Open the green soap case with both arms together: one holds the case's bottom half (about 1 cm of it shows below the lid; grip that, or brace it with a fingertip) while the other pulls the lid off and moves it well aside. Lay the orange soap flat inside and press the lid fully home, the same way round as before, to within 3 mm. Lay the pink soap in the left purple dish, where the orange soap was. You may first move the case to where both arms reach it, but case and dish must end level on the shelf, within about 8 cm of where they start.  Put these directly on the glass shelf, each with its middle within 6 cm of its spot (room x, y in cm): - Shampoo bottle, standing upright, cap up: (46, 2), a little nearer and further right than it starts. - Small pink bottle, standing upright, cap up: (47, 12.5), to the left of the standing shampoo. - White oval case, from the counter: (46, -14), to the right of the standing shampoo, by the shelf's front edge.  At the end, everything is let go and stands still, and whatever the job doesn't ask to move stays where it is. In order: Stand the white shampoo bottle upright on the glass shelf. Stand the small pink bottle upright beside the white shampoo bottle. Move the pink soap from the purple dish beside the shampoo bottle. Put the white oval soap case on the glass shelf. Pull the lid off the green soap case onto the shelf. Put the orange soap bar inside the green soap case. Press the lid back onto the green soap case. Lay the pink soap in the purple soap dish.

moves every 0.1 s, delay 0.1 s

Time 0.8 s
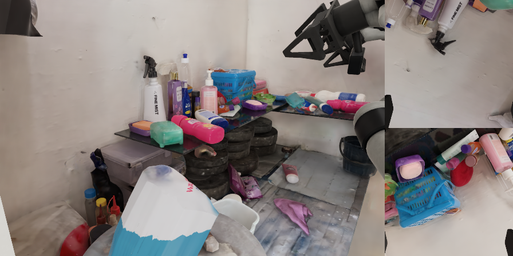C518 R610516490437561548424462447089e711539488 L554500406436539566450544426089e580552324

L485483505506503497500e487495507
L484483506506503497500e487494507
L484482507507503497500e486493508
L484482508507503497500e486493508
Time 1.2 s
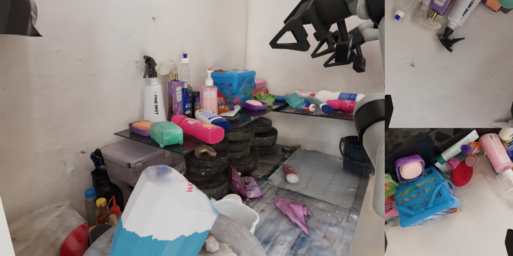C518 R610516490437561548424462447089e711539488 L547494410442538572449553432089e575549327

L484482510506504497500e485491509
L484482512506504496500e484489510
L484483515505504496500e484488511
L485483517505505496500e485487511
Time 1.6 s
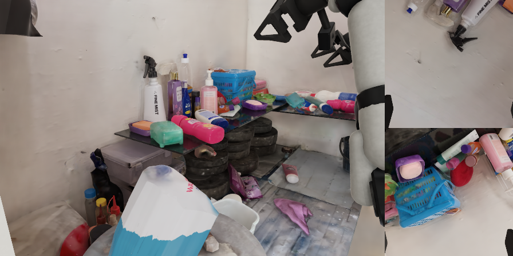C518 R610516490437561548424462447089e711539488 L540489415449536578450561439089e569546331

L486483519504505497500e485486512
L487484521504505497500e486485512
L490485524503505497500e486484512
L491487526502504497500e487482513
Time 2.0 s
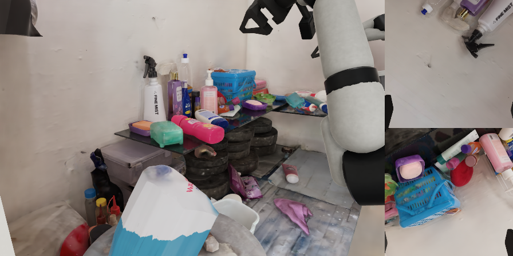C518 R610516490437561548424462447089e711539488 L535485425458537583450567445089e563540336

L493489528501505497500e488481513
L496491530500505497500e489480514
L497493531499505498500e490480514
L501494533498505499500e492479514
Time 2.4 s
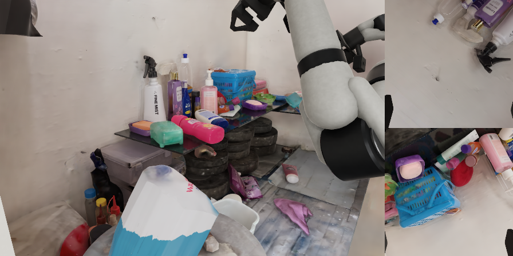C518 R610516490437561548424462447089e711539488 L532484438467540585450569448089e559533341

L503497533498504500500e493478513
L506500534497504500500e495477513
L508503534496504501500e496476513
L509506533495503501500e498476513
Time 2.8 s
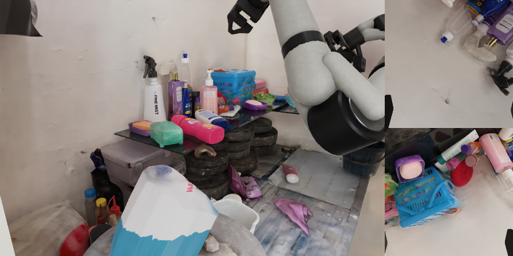C518 R610516490437561548424462447089e711539488 L534487452474546585448567447089e557524347

L511508532494503502500e499476512
L511512530493503503500e501476512
L512514528493503504500e503476511
L513517525492503504500e504476510
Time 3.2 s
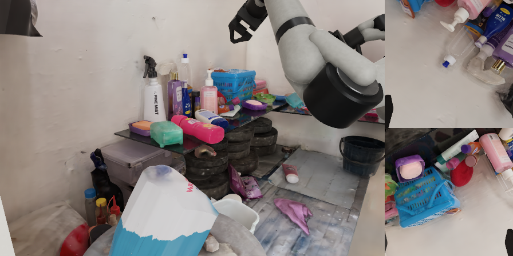C518 R610516490437561548424462447089e711539488 L539495465477555580444560443089e557515352

L512519522492502505500e505477509
L510521519492501506500e506478508
L509523516492501506500e507479508
L508525512491501506500e508479507
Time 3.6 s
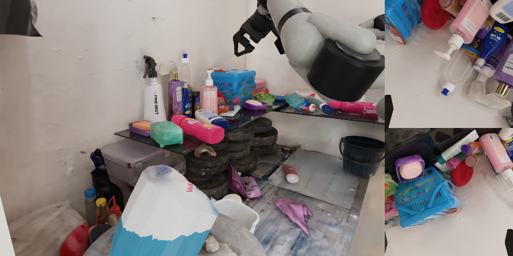C518 R610516490437561548424462447089e711539488 L544507474476564573439548437089e559507355

L506525509491500507500e509480506
L504525506492500508500e510481505
L502524503492500508500e510482504
L499524499491500507500e511483504
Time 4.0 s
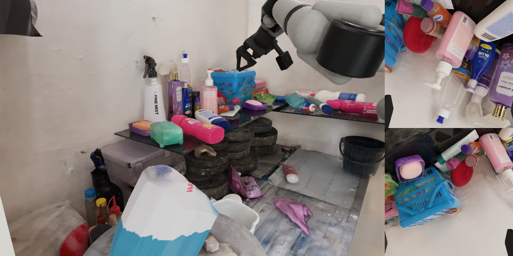C518 R610516490437561548424462447089e711539488 L546520476470571564435533432089e563500357

L498522497492500507500e511484503
L497522495493500508500e510486502
L495521493493500508500e510487501
L494519492493499507500e510488501
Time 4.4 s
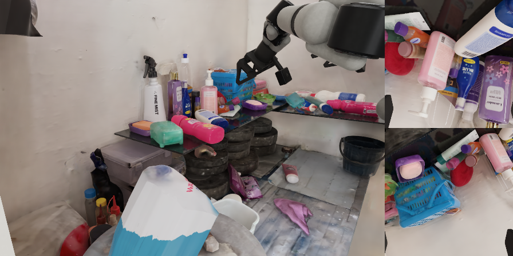C518 R610516490437561548424462447089e711539488 L546532474464575555432519429089e567495358

L493515491494499507500e509489501
L493513491495500506500e509491500
L492511491495499505500e508492500
L492510491495499505500e507493500
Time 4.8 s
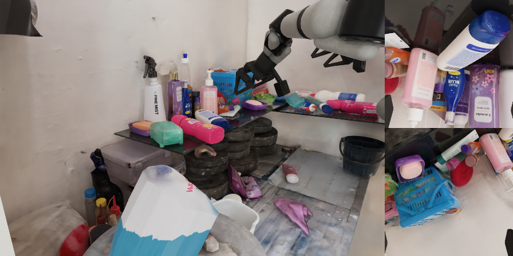C518 R610516490437561548424462447089e711539488 L543539470458577548432507427089e570491359

L494508493496500505500e506494500
L494505494498500504500e505495499
L495502496499499503500e504497499
L496500497e502498499
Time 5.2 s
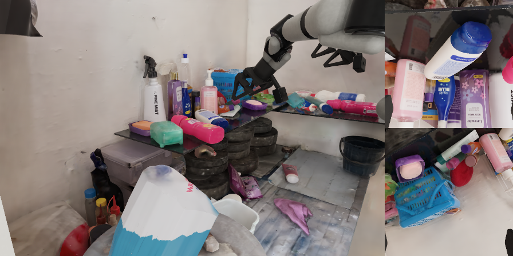C518 R610516490437561548424462447089e711539488 L542542467454577544432501427089e572489359

L497499498e501499500
L497499499
L497499499
L497499499
L497499499
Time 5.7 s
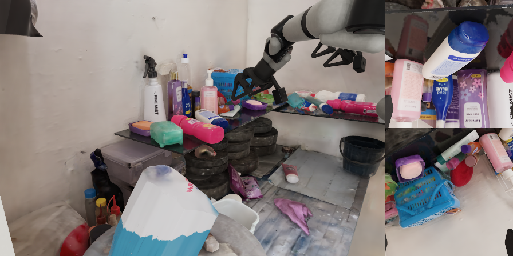C518 R610516490437561548424462447089e711539488 L541542467453577544432500427089e572489359

hold
L489507508497506498500
L480514517494512496500
L484514515495509496500
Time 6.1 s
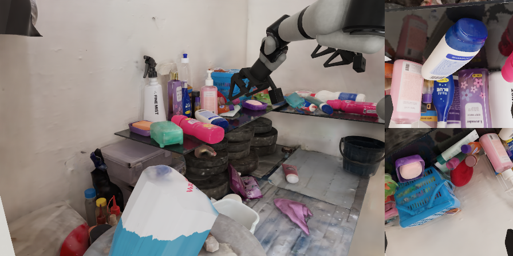C518 R610516490437561548424462447089e711539488 L535544469457579544427499431089e570491363

L490515517495510496500
L487516520494514495500
L485511516496510496500
L488517515495510495500
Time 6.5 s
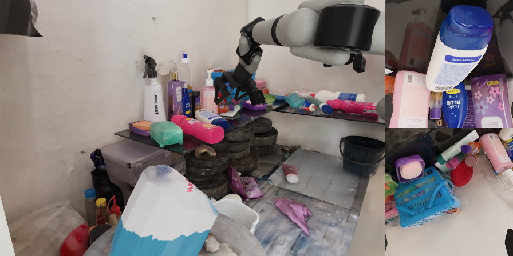C518 R610516490437561548424462447089e711539488 L528549475467584544419498441089e564496374

L487517520494514495500
L487512518497509496500
L494520514496508495500
L495520516496509496500
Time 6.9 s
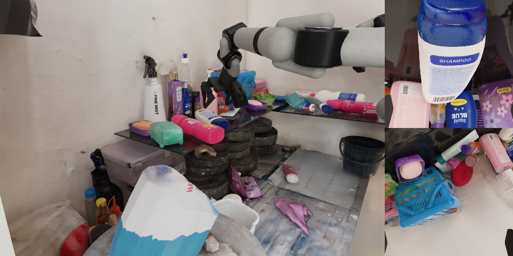C518 R610516490437561548424462447089e711539488 L523555481477587543411499454089e561503386

L493516514497506497500
L501518511498504497500
L501515509
L500513507
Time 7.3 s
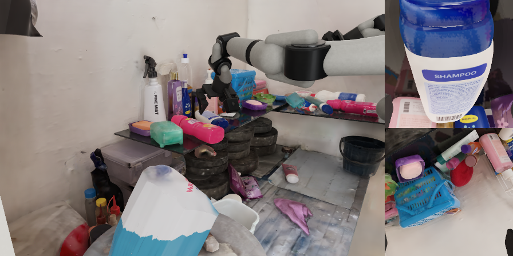C518 R610516490437561548424462447089e711539488 L520561485481589541409499459089e560509393

L500507504
L500504505
L500504506
L500505506
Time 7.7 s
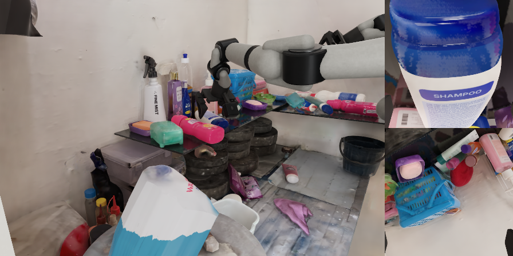C518 R610516490437561548424462447089e711539488 L520564486481589541409499459089e560511395

L500506505
L500505505
L500505506
L500504505
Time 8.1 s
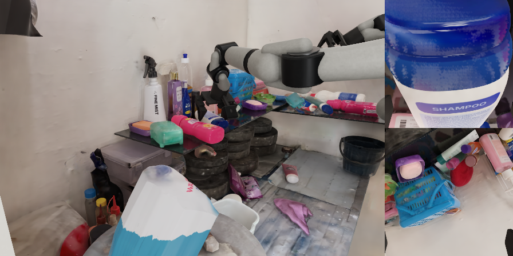C518 R610516490437561548424462447089e711539488 L519567487481589540409499460089e560512396

L500502504
L501499503
L501499502
L501498502
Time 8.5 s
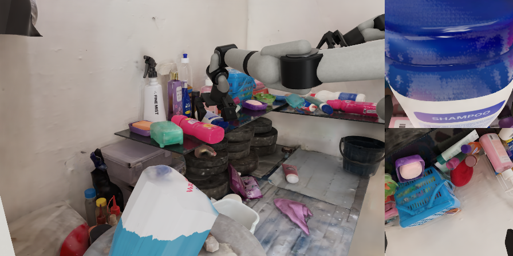C518 R610516490437561548424462447089e711539488 L519567488481589541409499460089e560513397

L500498502
L500499501
hold
hold
hold
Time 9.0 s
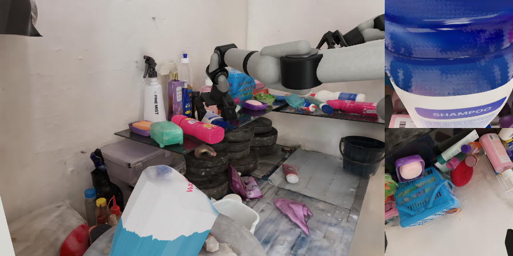C518 R610516490437561548424462447089e711539488 L519567488481589541409500459089e560513397

hold
hold
L501500500500500500460
L501500500500500500460
L500500500500500500471
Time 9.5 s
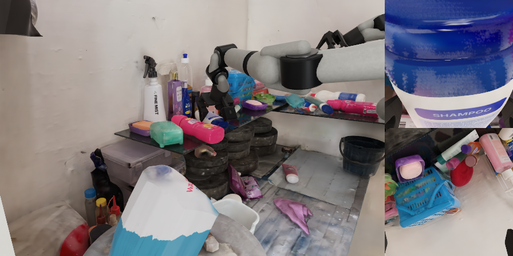C518 R610516490437561548424462447089e711539488 L519567488481589541409500459062e560513397

L500500500500500500485
L500500500500500500485
L499500500500500500485
L500477499
L502454498
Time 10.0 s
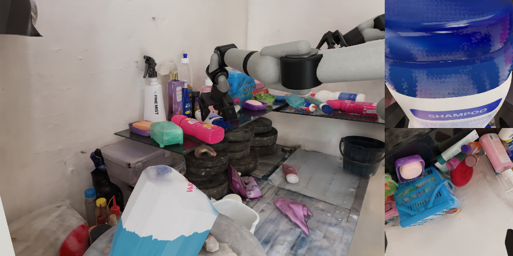C518 R610516490437561548424462447089e711539488 L519566488482590541409501459062e560511395

L507440488504503503490
L514440480508507504490
L515453467507508504490
L508460458507506504490
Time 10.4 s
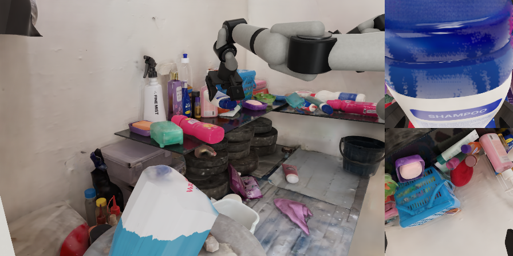C518 R610516490437561548424462447089e711539488 L526544483484585550405501468062e561503387

L505476472508487493490e510477460
L501489490506482489490e511482483
L495496497505470483490
L497497499507460476490
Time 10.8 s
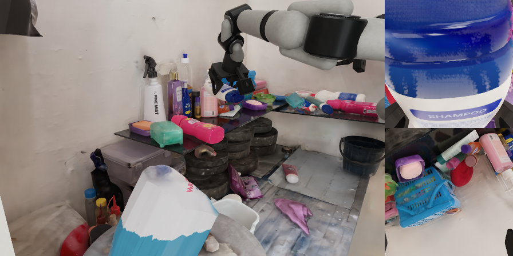C518 R610516490437561548424462447089e711539488 L528540476486583553416518449062e564496374

L497494499509454473490
L492492496509453474490
L496494495509455473490
L501495497509457472490
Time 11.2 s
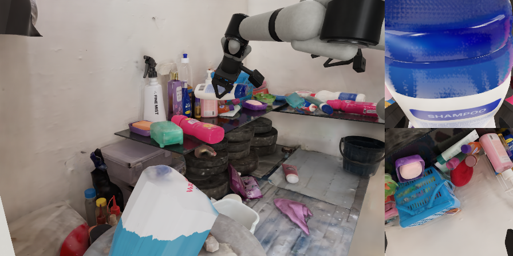C518 R610516490437561548424462447089e711539488 L527539476484583554479550416062e568492369

L500497497508457472490
L499497497508456472490
L500497498508456473490
L501497500509456473490
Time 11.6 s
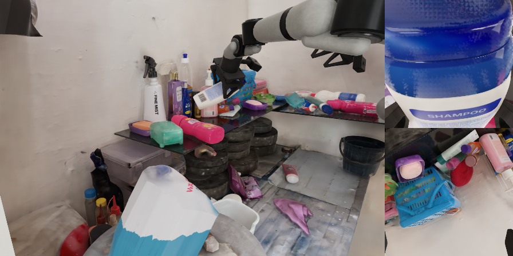C518 R610516490437561548424462447089e711539488 L526540474484584552555552434062e569490367

L501497501509457473490
L505495506510458473490
L503498505510457473490
L499500502509456473490
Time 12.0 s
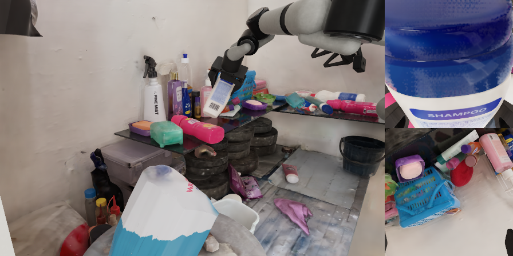C518 R610516490437561548424462447089e711539488 L527538475483583553596525491062e567491371

L498501500508456472490
L496503512512475485490
L493503522516493499490
L493503527518500505490
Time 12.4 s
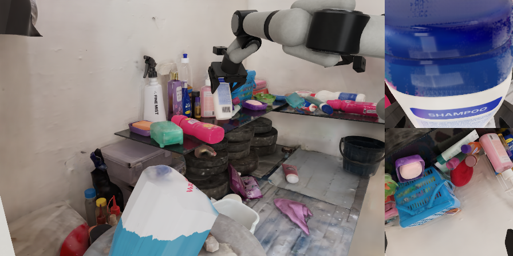C518 R610516490437561548424462447089e711539488 L527539480483578561596499528062e563497375

L488505521517499505490
L486505521517499506490e496509496
L489506522517499506490e497509499
L491504521515499506490
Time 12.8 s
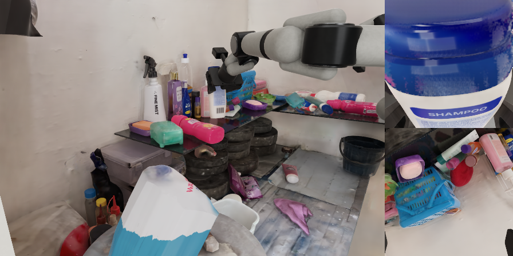C518 R610516490437561548424462447089e711539488 L523543489478560577596498529062e561502374

L494501519514500505490
L495504515511500504490
L497503509506500502490
L499504504
